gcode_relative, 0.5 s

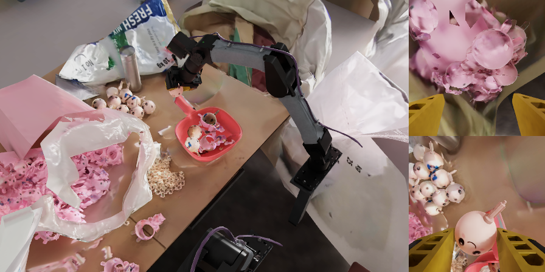R 528 -106 137, 43 14 -89, -47 -80 -36, 45. L -28 516 -62, -2 8 -100, 88 -48 -5, 75. Camera -165 580 1137, 39 -46 -80, -77 -64 0

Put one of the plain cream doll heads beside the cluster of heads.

T1 G91 G1 X68.5 Y-14.2 Z-67.8 A4.5 B-5.4 C-4.0 S0.0
T2 G91 G1 X31.9 Y-7.5 Z122.7 A0.5 B-0.9 C-3.3 S75.8
